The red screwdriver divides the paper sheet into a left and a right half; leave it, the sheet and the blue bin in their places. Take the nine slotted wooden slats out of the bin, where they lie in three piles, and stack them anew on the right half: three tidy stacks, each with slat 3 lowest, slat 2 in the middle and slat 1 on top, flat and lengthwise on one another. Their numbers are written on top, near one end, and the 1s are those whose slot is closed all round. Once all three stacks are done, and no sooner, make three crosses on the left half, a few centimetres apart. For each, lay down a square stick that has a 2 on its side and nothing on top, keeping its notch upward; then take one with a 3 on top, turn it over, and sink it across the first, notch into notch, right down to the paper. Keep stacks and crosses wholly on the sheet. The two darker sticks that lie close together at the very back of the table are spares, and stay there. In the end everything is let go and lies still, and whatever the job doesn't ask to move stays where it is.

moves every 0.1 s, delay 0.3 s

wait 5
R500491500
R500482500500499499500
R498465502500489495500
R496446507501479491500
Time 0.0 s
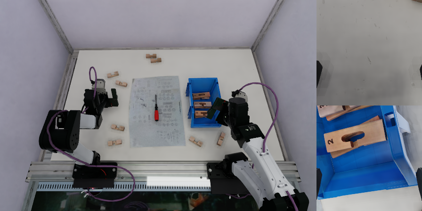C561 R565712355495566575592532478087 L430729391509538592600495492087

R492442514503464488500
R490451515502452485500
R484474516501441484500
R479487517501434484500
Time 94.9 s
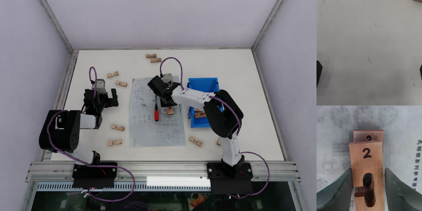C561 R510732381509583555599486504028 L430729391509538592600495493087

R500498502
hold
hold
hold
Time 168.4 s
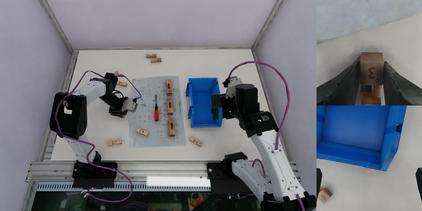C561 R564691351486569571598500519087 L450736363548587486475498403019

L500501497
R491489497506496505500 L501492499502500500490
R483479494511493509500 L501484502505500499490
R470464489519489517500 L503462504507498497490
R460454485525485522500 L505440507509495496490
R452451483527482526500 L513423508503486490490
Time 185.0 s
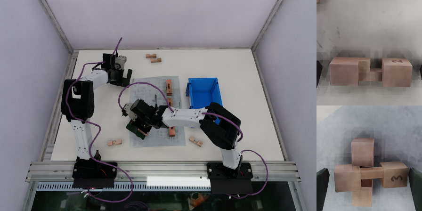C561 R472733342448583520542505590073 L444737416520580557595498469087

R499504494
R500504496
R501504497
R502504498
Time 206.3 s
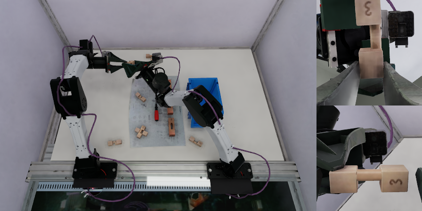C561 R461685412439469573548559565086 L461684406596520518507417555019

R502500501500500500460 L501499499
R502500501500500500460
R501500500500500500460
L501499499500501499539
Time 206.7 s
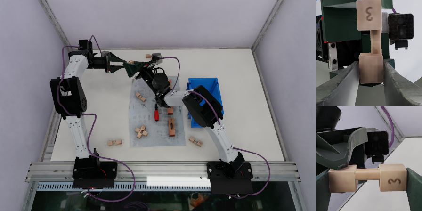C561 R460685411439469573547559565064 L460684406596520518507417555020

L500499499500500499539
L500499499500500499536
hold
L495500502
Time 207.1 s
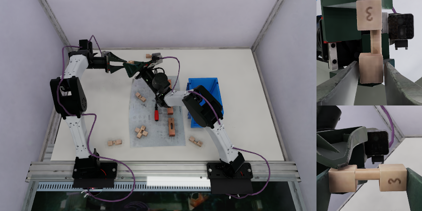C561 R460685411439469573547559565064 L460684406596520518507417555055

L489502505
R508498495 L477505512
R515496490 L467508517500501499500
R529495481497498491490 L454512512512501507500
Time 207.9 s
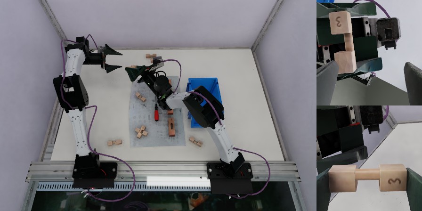C561 R465692407436481574552560561064 L449688415596521520511411544058

R513533479482487456490 L490509437541519531500
R505558481478487451490 L496504426541523531500
R503563482477486450490 L498502423541526531500
R503562482477486450490 L501506422538528531500
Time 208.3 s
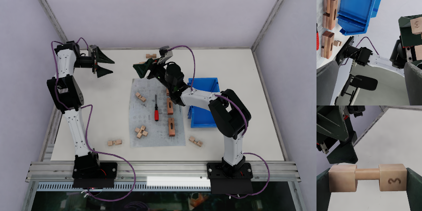C561 R474679401429500570562548563064 L443694404592534520531406513058

R500568481477485450490 L503512422534529530500
R501586479476485449490 L505516422531529530500
R505599473475484448490 L506516424530530529500
R511597473480486455490 L504518425529530529495
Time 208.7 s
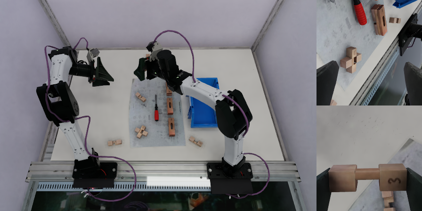C561 R473688401431540560572531562064 L443693380586549514551419472058

R516586478485489462490 L502520428529530529495
R520566483491493474490 L501526430528530528495
R515546491495495484490 L500530432527530528500
R510528497499497492490 L497540443526529526500
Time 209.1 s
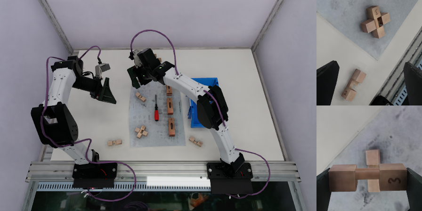C561 R469715395448576539571514569064 L448696356576565507554444437054

R506522499500499496490 L495547452525529524500
R506521499500499497490 L492558468523527522500
R505517499 L491564479521526520500
R503511501 L491558494516517515500
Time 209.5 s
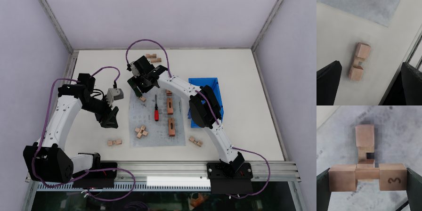C561 R472725393455582534570508571064 L451705333562578503536474411052

R502508502 L491549505512509511500
R502507501 L492529513510502507500
R503508500 L493516514508500505500
R503507500 L494507511506499504500
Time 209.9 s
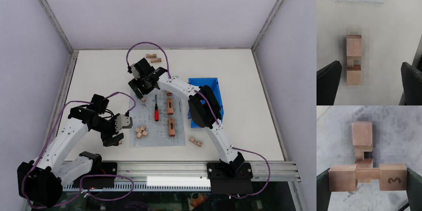C561 R472727393455583534569508572064 L450722324552585499516489402052

R502505500 L494505508504499504500
R501502501 L493505504502499504500
R501502500 L493505503502499504500
R501502500 L494505501501499504500
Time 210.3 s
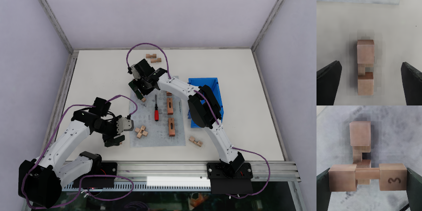C561 R473728392456583534569507572064 L450725327552585503515495401052

R501502500 L496504500
R501502500 L497502500
hold
hold
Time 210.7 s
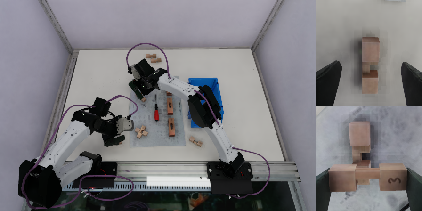C561 R473728393456583534569507572064 L449726327549587505516497401052

hold
hold
R498504500499501500490 L504511499
R496507501 L506520500
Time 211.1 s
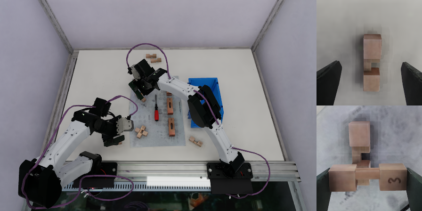C561 R473729392456583534569507572064 L448726327548587505516497401052

R495507501 L506521500
R494505502 L504519503
R493498503 L503515506502498498500
R493499503 L502515505502498498500
R493500503 L502514504
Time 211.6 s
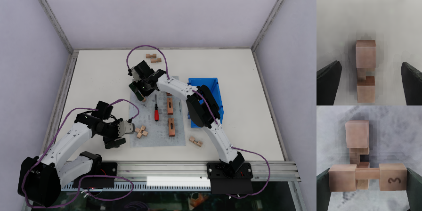C561 R473732392458585533569507572064 L449732326548588503515496401052

R494500502 L503510505
R493500503 L503505505
R492501504 L502501504
R491501505 L502499503
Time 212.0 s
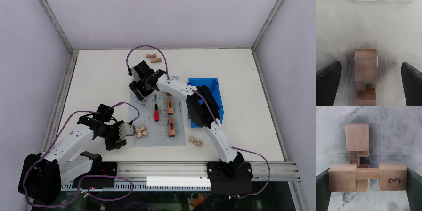C561 R473732393457584533569507572064 L449737326548588504515497401052

R491502505 L501499501
R492502503 L501500501
R494503502
R496502500
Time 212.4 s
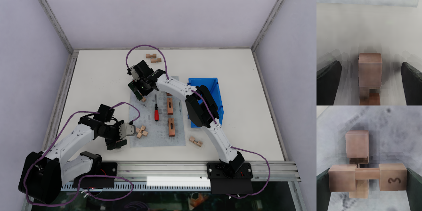C561 R471732394456583534569507572064 L449738327548587505515498401052

R496496499
R497496499
R497496498
R497496498
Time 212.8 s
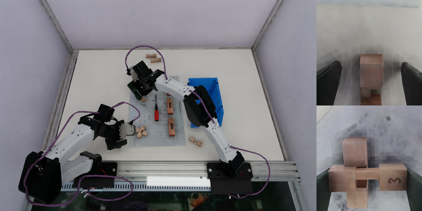C561 R470735395457584534569507572064 L449738327549587506515498401052

R497496499
R497496498
R497496499
R497496499
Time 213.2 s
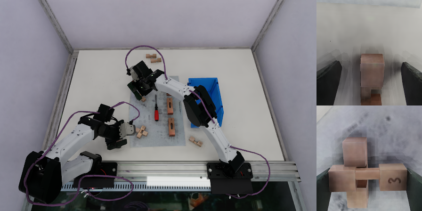C561 R470735395457584534569507572064 L449738327548587506516497401052

R497496499
R497496499
R498497500
R498497500
R499497501
R499497501
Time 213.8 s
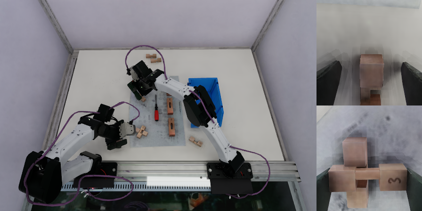C561 R470734395457584533570507571064 L449738327549587505516497401052

R499497501
R499497501
R499498500
R499498500
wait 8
R499499500500500500514
R499499500500500500509
R499499500500500500508
hold
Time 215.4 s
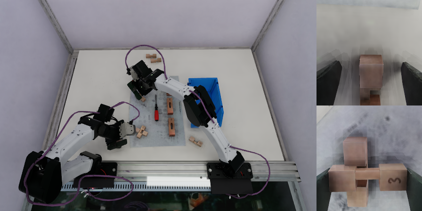C561 R470734395457584533570507571064 L450738327549587505516497401052

hold
R499500498
R497501496
R496502494
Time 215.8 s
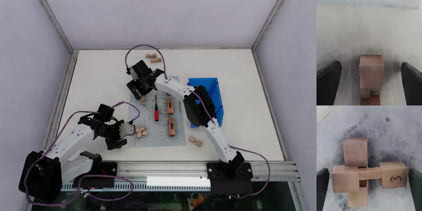C561 R470734395457584534570507571073 L450738327549587505516497401052

R495503493
R495503492
R495503493
R496504494
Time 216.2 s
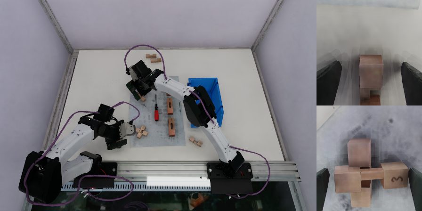C561 R469733394457584534570507571073 L450738327549587505516497401052

R498504496
R500503498
R501503499
R501504499
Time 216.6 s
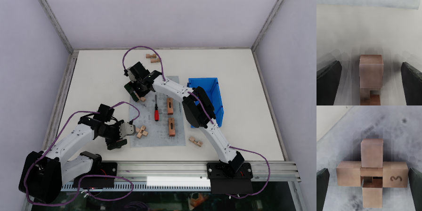C561 R467733393457584533570508571073 L450738327549587505516497401052

R501503499
R501503499
R501503499
R501503499
R501503499
R501503499
R501503499
R501503499
R501503499
R502503500500500500508 L500500500500500500460
R502503501500500500508 L500500500500500501460
R502493502501500501506 L500500500500500501460
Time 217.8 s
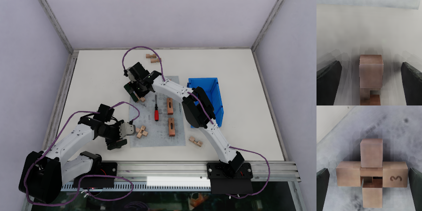C561 R467734392457584534570507571073 L450738327549587505516497401052

R500481503503500503500 L500500500500500501482
R500468503504500505500 L500500500500500501482
R500455503506500507500 L500500500500500501483
R515445495504499512500 L501493503504500499490
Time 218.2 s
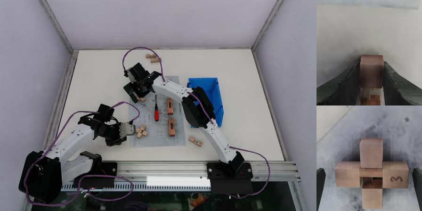C561 R467734392457584534570507571080 L450738327549587505516497401018

R529438488503498516500 L502487507508499498490
R549440479499497520500 L503471512513499495490
R559441480497497524500 L504458514517499494490
R563447477496496524495 L510446523515494494490
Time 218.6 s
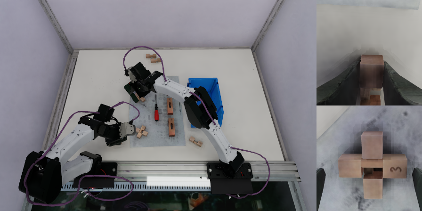C561 R470730390455583534570508571080 L450737327550587506516498401018

R561451471495494522495 L516437531512489493490
R555452460496492515491 L523439542507481493490
R552452452498490509494 L526447547502475494490
R551452444499489500491 L531464555497469495490
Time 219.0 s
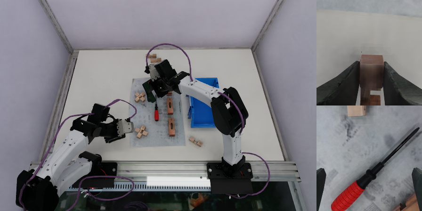C561 R494716381442576531569525568076 L453723334556579524520515403018

R553455437499490493495 L536474565496465496490
R554461432499491485491 L538489571494463498490
R556468428498492479494 L540498573494462499490
R559483427498493475491 L534510565494462499490
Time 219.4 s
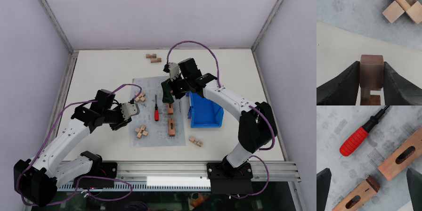C561 R509700369437571530565527571066 L462712346552580531540509409018

R560491427499493473495 L530518558495464499490
R556510434501493476493 L521526544496469500490
R554528440502494479500 L516531534497473500490
R548559450500494484500 L512526525501481499490
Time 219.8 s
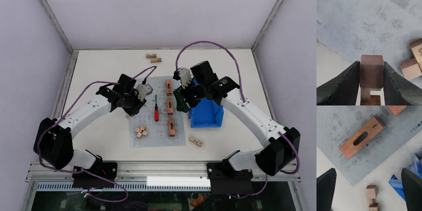C561 R522691352446579528564517575058 L472718361539586533564501423018

R541575460500495488500 L510520520505488498490
R530577471501495492500 L508512517507493498490
R519569481504494497500 L505511513507496498490
R507550494505495500500 L503507510506497499490
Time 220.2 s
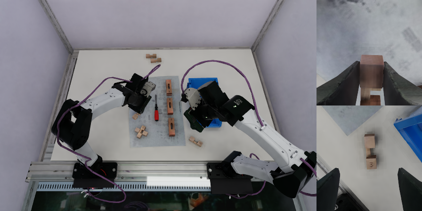C561 R537703331459588526561505579053 L476731368528590533581496441018

R500538502505496502500 L503503509505498500490
R495519507505497502500 L503499509505498500490
R494508507504497502500 L502498508505499500490
R496501505503497502500 L502497508504499500490
